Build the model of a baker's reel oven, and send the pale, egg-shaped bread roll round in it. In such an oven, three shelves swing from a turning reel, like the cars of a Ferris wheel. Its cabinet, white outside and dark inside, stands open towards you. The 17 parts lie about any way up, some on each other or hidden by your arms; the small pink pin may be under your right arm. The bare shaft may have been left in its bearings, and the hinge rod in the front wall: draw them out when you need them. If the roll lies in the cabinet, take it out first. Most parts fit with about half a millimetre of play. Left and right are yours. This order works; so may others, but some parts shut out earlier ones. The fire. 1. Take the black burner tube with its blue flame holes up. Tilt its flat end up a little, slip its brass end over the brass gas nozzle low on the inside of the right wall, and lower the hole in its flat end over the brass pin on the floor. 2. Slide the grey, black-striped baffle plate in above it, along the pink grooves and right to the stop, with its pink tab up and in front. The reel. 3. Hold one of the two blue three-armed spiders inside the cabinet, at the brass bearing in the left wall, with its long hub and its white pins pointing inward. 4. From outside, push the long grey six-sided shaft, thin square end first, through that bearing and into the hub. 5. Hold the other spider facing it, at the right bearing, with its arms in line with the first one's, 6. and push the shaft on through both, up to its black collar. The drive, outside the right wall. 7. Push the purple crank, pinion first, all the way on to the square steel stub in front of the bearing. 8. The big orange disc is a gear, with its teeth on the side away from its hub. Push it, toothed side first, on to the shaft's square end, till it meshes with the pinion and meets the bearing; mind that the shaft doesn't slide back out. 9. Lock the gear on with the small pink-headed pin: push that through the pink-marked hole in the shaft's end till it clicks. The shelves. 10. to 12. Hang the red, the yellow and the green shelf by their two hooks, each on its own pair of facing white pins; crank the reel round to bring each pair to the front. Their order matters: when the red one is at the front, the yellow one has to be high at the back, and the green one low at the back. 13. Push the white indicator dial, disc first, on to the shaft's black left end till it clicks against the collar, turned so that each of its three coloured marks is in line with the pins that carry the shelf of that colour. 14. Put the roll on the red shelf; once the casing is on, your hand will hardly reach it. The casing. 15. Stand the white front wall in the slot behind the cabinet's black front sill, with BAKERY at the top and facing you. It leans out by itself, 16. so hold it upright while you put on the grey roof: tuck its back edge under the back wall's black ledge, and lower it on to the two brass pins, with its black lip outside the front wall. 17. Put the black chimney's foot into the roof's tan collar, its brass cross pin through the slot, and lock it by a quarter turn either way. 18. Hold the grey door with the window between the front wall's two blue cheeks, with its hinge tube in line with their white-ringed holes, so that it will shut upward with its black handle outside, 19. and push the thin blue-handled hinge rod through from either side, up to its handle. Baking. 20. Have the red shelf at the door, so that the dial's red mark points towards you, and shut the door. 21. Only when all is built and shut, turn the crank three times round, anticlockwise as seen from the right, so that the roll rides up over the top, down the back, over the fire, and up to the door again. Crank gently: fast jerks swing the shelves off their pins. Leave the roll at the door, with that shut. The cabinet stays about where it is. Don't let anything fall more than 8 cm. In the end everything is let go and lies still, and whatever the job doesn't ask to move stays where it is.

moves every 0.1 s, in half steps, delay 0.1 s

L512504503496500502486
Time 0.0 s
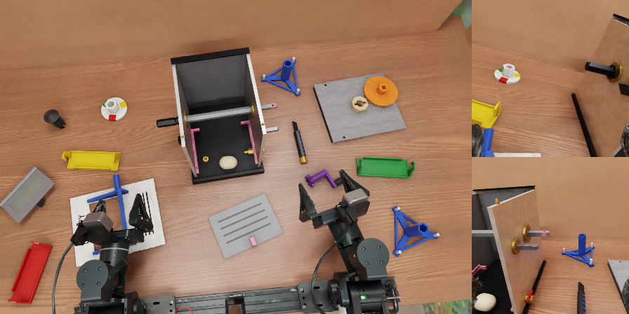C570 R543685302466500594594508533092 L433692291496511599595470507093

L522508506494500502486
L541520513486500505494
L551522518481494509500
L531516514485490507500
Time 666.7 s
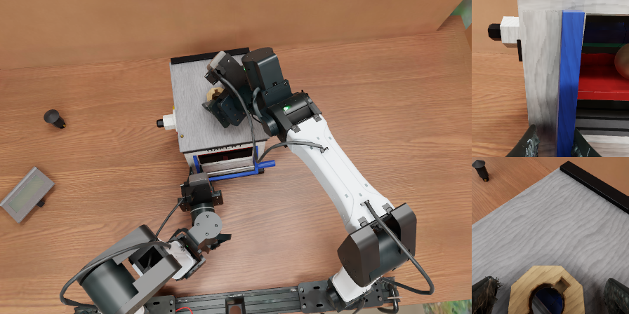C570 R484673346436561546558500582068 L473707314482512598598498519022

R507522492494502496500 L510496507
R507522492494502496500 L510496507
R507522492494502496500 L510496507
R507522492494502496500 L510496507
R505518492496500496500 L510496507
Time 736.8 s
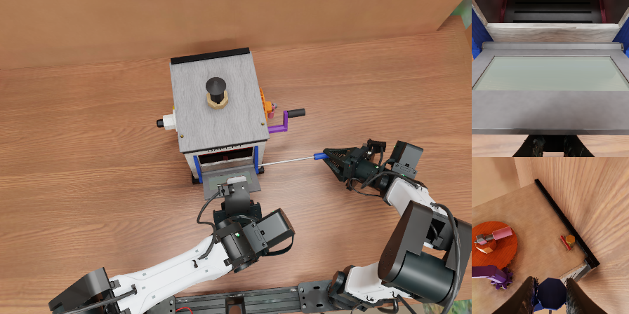C570 R553714325424538553509586450016 L496705294488571569598500518016

L498494498
L498494498
L498494498
L498494498
L500494498
L500494498
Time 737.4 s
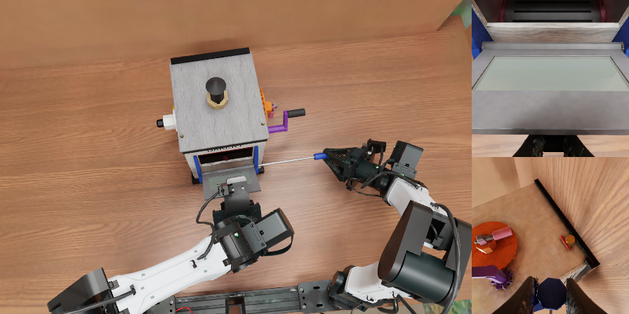C570 R553714325425538553509586450016 L496705294488572569598499517016

hold
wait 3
R498500500500500500506
R496500500
R492500499
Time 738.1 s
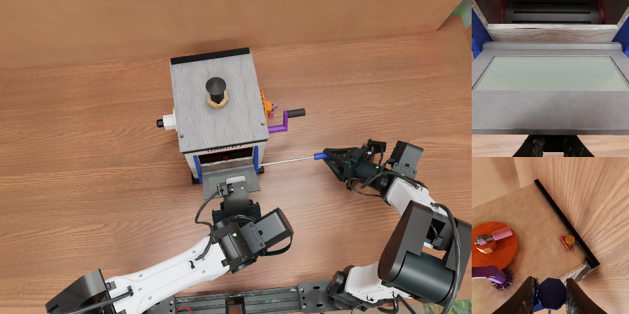C570 R553714325425538553509586450016 L496704294489572569598499517016

R488500497
R484500497
R482502493
R477502488
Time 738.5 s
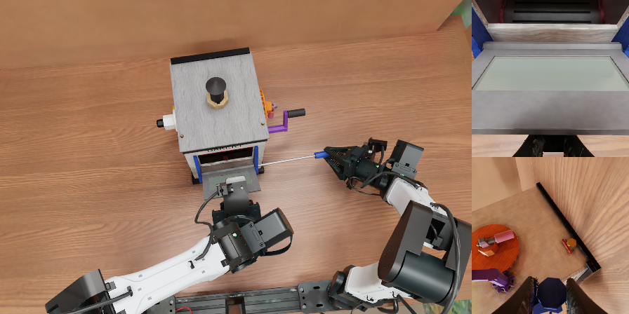C570 R553713326426538555509587451017 L496704294489572569598499517016

R473502486
R469498484
R469498484
R467496484
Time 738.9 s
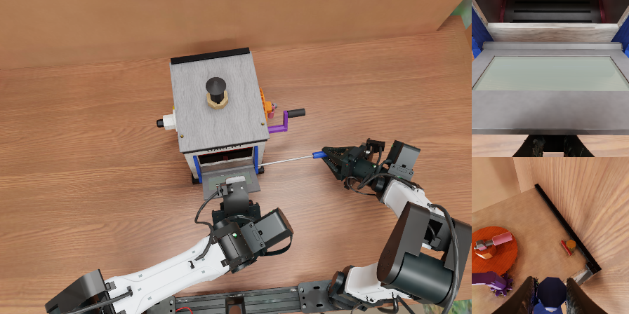C570 R552714326426539555508586450016 L496704294489572568598499517016

R465498481
R463496481
R459498479498494504500
R456498477498494506500
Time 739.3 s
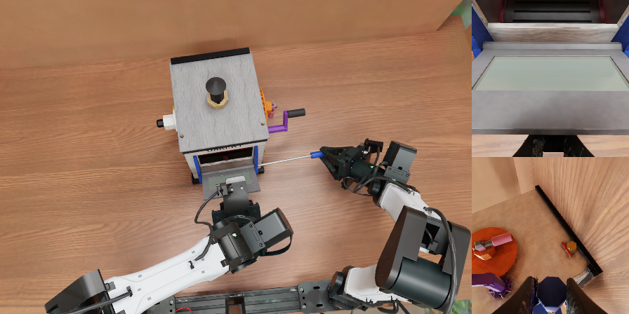C570 R551714327428540557509586450016 L496704294489572568598499517016

R456498477498492506500
R454496477498492506500
R454496477498492506500
R452496474497490508500
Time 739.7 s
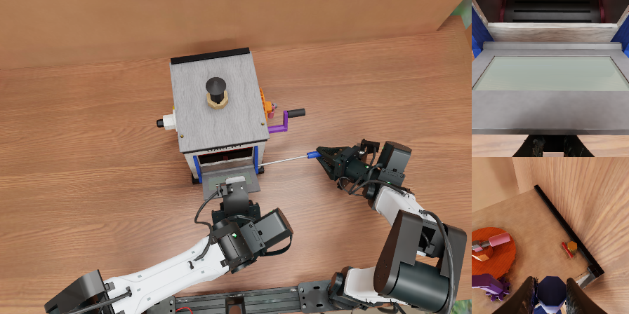C570 R549714327429541558509586450016 L496704294489572568598499517016

R448498470497488510500
R444496468497486510500
R438494465497484512500
R500500500500500500500
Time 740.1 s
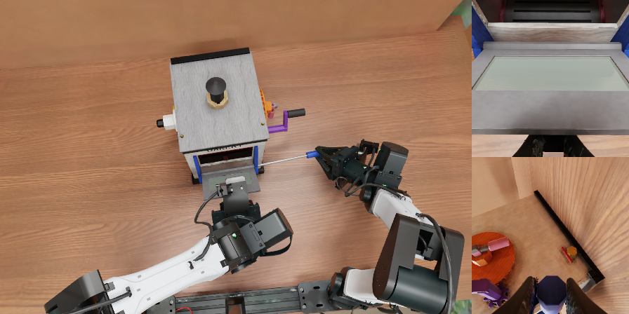C570 R548715327433543560510586450016 L496704294489572568598499517016

R500500500500500500500
R496498500
R492498497
R492498497
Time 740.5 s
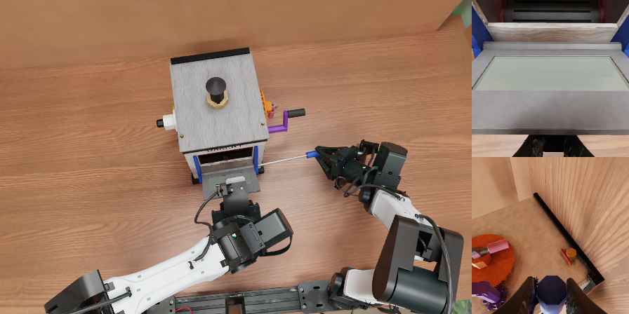C570 R548715327433543561510586450016 L496704294489572568598499517016

R492498495
R494496496
R495494492
R495494488502498500500
R495490486504500500500
R497490484
R497490480
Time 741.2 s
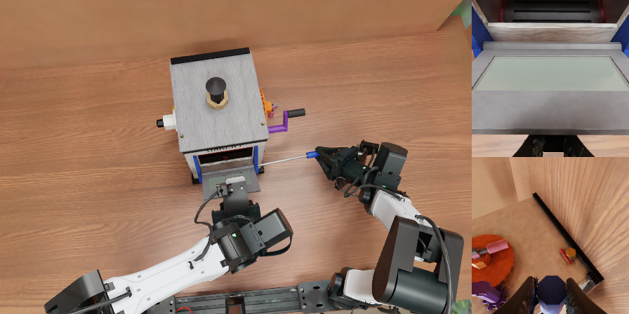C570 R549715327434544561510586449016 L496704294489572568598499517016

R496490478
R492490475504498502500
R488490475504498504500
R482492477504496504500
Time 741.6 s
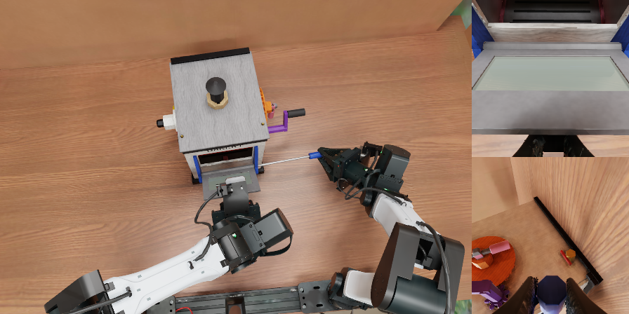C570 R550714326436544563510586450016 L496704294489572568598499517016

R474494478504496506500
R469494480502494506500
R467496480500494506500
R465496481500494504500
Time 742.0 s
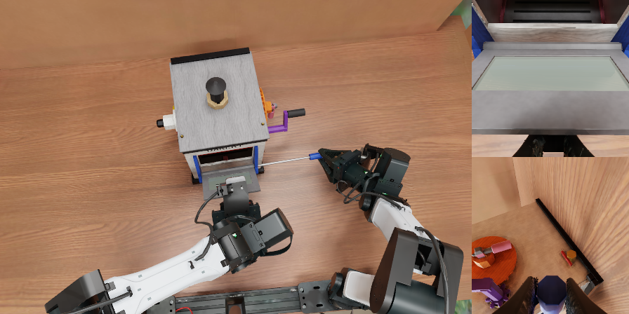C570 R550714326437543565509586451016 L496704294489572568598499517016

R463496481502494504500
R463496481502494504500
R465496481500494504500
R469498482498496504500
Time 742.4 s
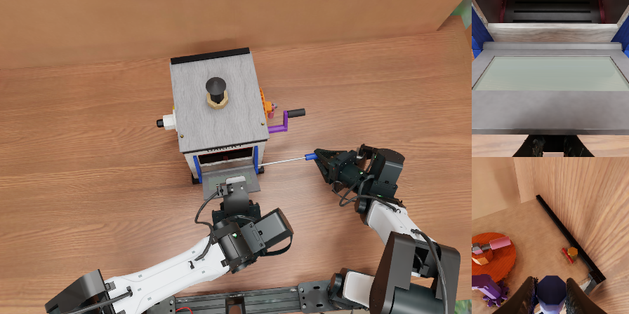C570 R547714325437543565509587451016 L496704294489572568598499517016

R471498482500496504500
R475498482500496504500
R479496484500494504500
R481496485502494504500
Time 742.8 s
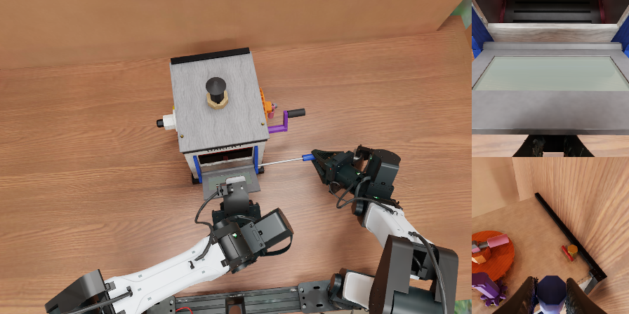C570 R546714325438544565509586450016 L496704294489572568598499517016

R481496487502494504500
R481496485502494504500
R481496485502494504500
R481496485502494504500
R481496487502494504500
R481496485500494504500
R481496487500494504500
R481496487502494504500
R481496487502494504500
R481496485500494504500
R481496485500494504500
R481496487502494504500
R481496487500494504500
R481496485500494504500
R481496487502494504500
R481496487500494504500
R481496485500494504500
R481496487500494504500
R481496487500494504500
R481496487500494504500
R481496487502494504500
R481496487502494504500
R483496487500494504500
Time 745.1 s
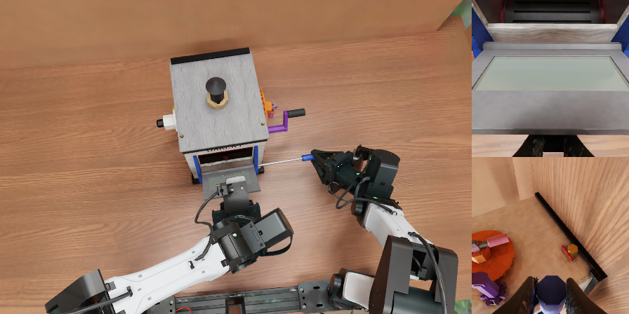C570 R545714325438544565509586450016 L496704294489572568598499517016

R485496487500494504500
R485496487502494504500
R481496487502494504500
R479496486502494504500
R475496484502494504500
R471496484502494504500
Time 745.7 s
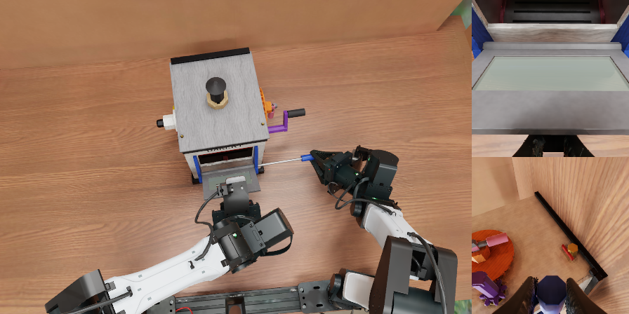C570 R545714324438544565509586450016 L496704294489572568598499517016

R469496482500494504500
R467496482500494504500
R467496482502494504500
R467496482502494504500
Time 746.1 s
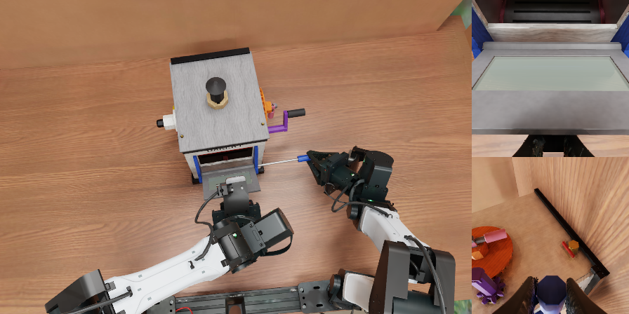C570 R542714324438544565509586451016 L496704294489572568598499517016

R467498482500494504500
R467496482500494504500
R471498482500494504500
R471496482500494504500
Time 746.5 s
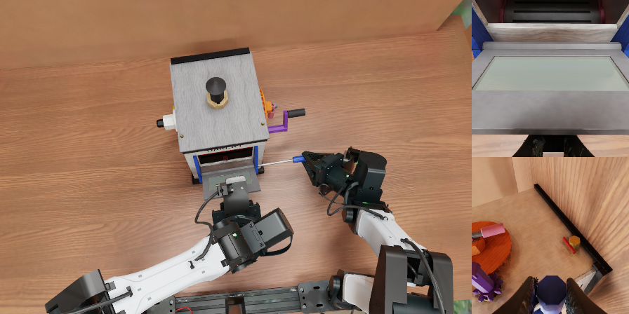C570 R539713323438544565509586450016 L496704294489572568598499517016

R469496482502494504500
R471496484502494504500
R471498482500494506500
R469496482500494504500
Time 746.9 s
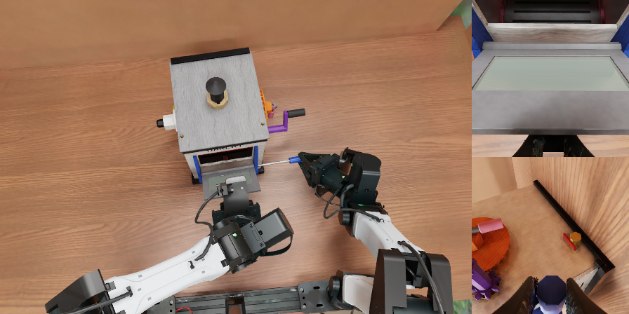C570 R537714323438544565509586450016 L496704294489572568598499517016

R471496482502494504500
R471496484502492504500
R471496484502492504500
R471496484502492504500
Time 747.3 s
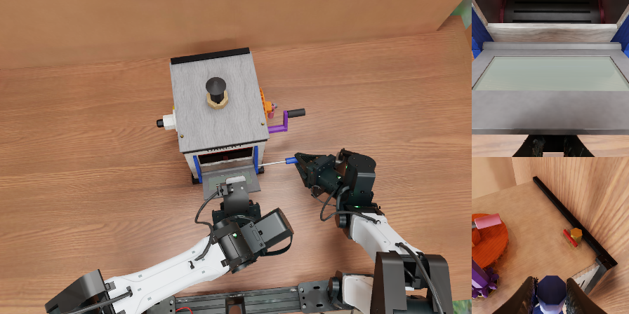C570 R534713322438544565509586450016 L496704294489572568598499517016

R469496482502494504500
R469496482500494504500
R471496482500494504500
R471496482502494504500
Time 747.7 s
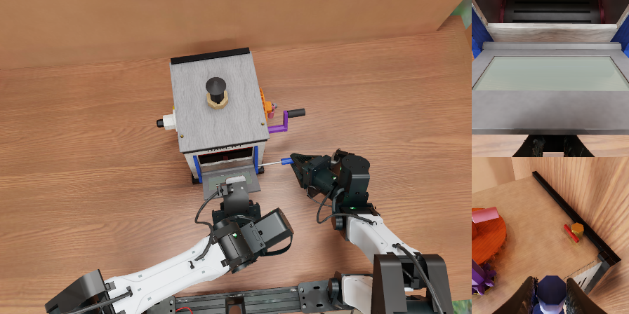C570 R532713322438544565509586450016 L496704294489572568598499517016

R471496482502494504500
R473496482502494504500
R473496482502494504500
R471496482502492504500
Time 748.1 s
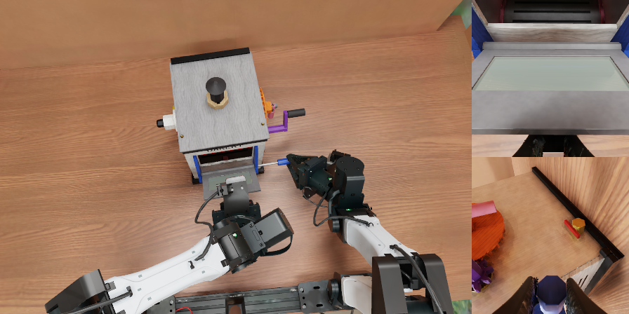C570 R529714322438544565509586450016 L496704294489572568598499517016

R473496482502492504500
R471496482502492504500
R469496482502494504500
R471496482500494504500
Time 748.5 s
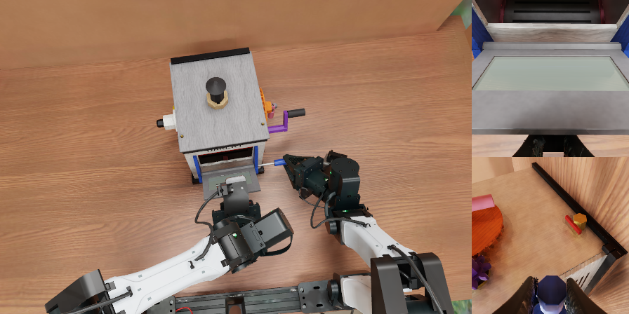C570 R527713321438544565509587451016 L496704294489572568598499517016

R471496482500494504500
R471496482502494504500
R473496482502492504500
R471496482500492504500
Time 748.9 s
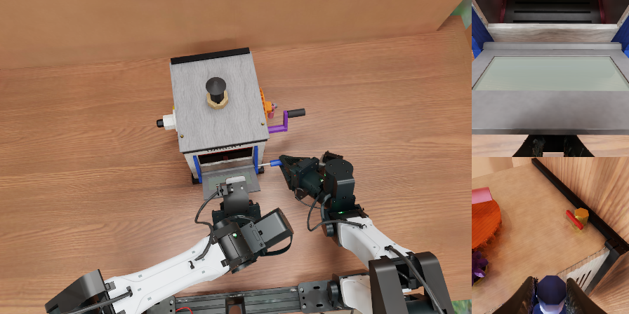C570 R525713321439544566509587451016 L496704294489572568598499517016

R465496479500492504500
R465494479500490506500
R467494482500492506500
R467494482502492506500
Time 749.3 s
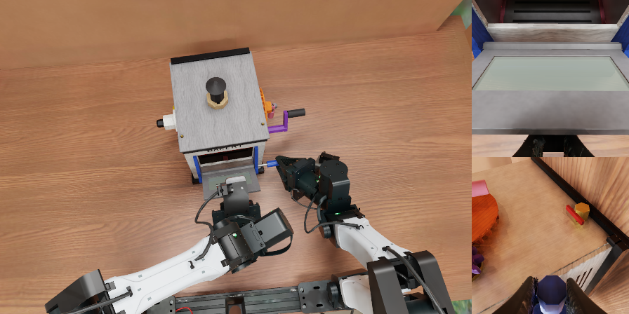C570 R522714320439544566509586450016 L496704294489572568599499517016

R469494482502492506500
R469496480500490506500
R467496480500490506500
R465496479500490506500
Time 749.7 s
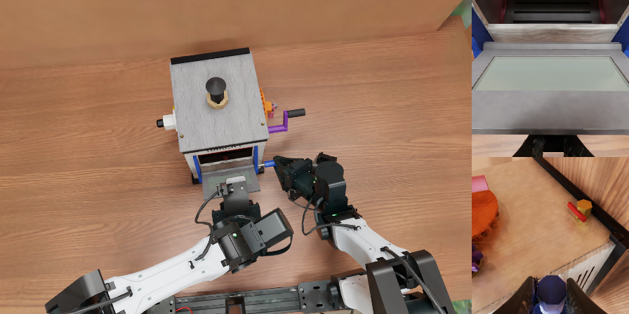C570 R521713320440544567509587451016 L496704294489572568599499517016

R463496479500490506500
R463496479500488506500
R464496477500488506500
R462496477500488506500
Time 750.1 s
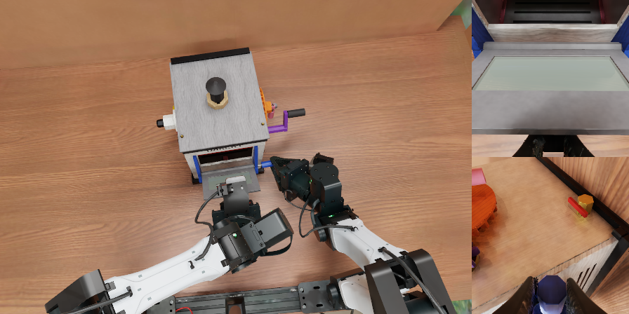C570 R519713320440544567509587451016 L496704294489572568599499517016

R460496477499488508500
R464496477499488508500
R466496477499486508500
R471496480499486508500
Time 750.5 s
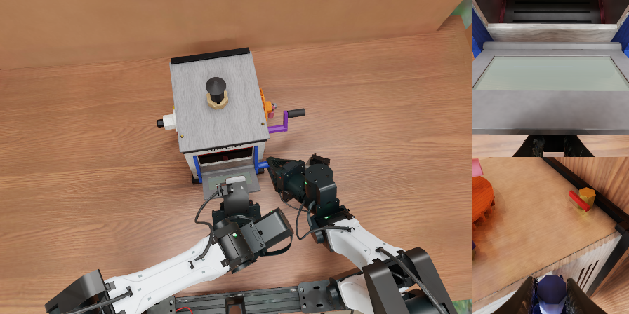C570 R517713320441544567509587451016 L496704294489572568598499517016

R473496480499486508500
R473496480499486508500
R473496480497486508500
R473496480497486508500
R473496480500486506500
R473496480499486508500
R473496480497486508500
R473496480498486506500
R473496480499486508500
R473494480499486508500
R473496480498486506500
R473496480498486506500
R473494480499486508500
R473494480499486508500
R473496480498486506500
R473496480498486506500
R473494480500486506500
R473494480499486508500
R473496480497486508500
R473496480498486506500
R473496480498486506500
R473494480499486508500
R473494480499486508500
R473496480498486506500
R475496480498486506521 L500502500500500500508
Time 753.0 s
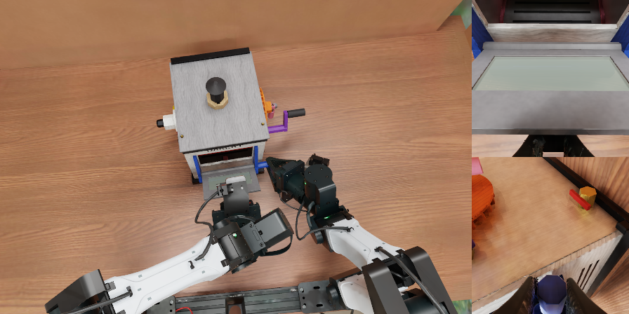C570 R516713320441544567509587451016 L496704294489572568598499517016

R475494480499486508521
R479496482500488506511
R487496487500492504500
R491500487500494502500 L498496502
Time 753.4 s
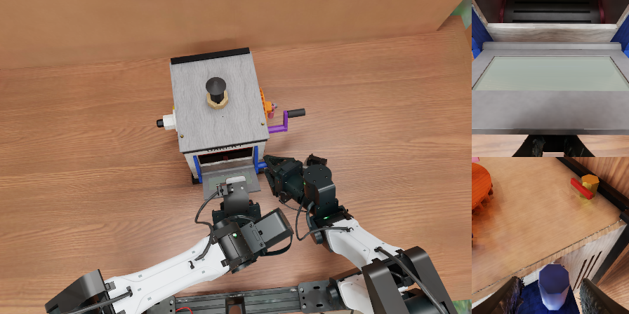C570 R515713319437543565508587451036 L496704294489572568598499517017

R493500489500494500500 L498492504498500500500
R495500490502494500500 L497484510496500500500
R495500490502494500500 L497476514
R501498486502494500500 L497468520494500500500
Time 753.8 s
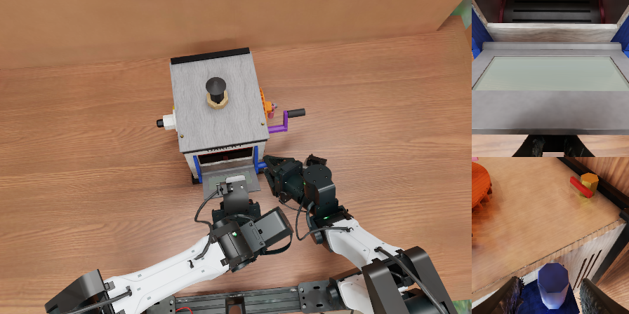C570 R515713318437543565507586450036 L496704294489573567598499517017

R505496484502494500500 L496462524
R518492475502494500500 L496458528498500500500
R528492468500494498500 L496456532502498500500
R543480465500494496500 L493452538504498500500
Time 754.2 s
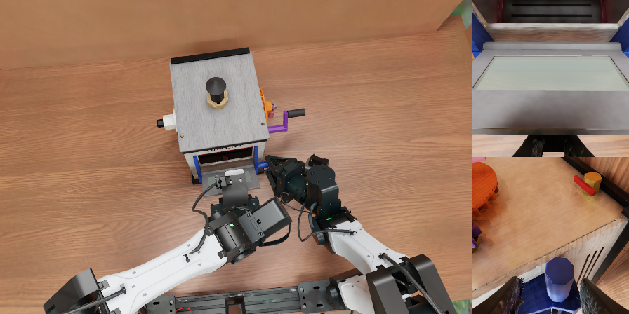C570 R516711317437542565506586450036 L496702295490578561599499517017

R546468467500492496500 L493450542506498500500
R545448481502492494519 L493454544506498502500
R538428499502490494519 L493456544506498502500
R525420514510488497509 L493464540508498503500
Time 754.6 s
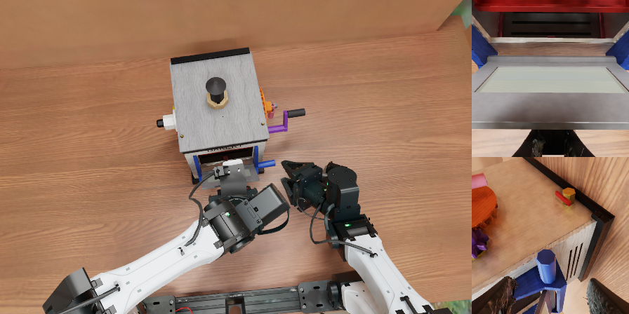C570 R526708313440550563507581442049 L495698298491581559599498517017

R518416527510488495500 L493466538508498503500
R518426533501488492500 L493468538506498502500
R521422542499490490500 L493468540506498502500
R518430557497492488500 L493468542506498502500
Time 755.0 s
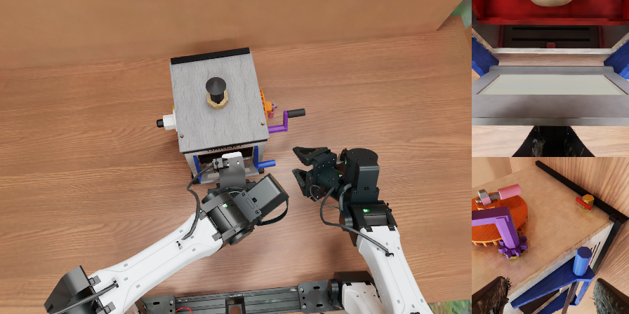C570 R532697317441554560509579439054 L495696300491582557599498517017

R513440565493492487500 L493472542506498502500
R511450571489494489500 L493474540
R509462571489498489500 L493476540504498502500
R507474565491500491500 L493478538
